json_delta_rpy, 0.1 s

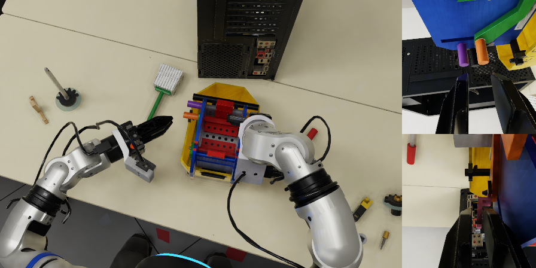R 377 -46 187, 49 6 -87, -12 99 0, 10. L 338 121 166, 73 -68 -8, -1 11 -99, 21. Camera 81 -28 942, 31 10 -95, 30 -96 0

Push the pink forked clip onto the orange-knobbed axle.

{"right": {"position": {"x": -0.6, "y": -0.8, "z": 1.4}, "grip": 0.14}, "left": {"position": {"x": 2.0, "y": 9.2, "z": 9.1}, "rotation": {"roll": 4.0, "pitch": -0.5, "yaw": 0.4}, "grip": 0.25}}
